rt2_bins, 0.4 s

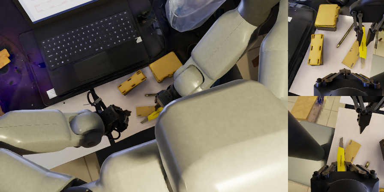R 192 -38 28, -9 30 -95, 96 29 0, 20. L 221 57 40, 15 -47 -87, -95 -30 -1, 0. Camera 66 57 1283, 15 -5 -99, -31 -95 0

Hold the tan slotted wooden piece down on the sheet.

0 128 128 128 128 128 128 227 124 113 124 127 129 123 255
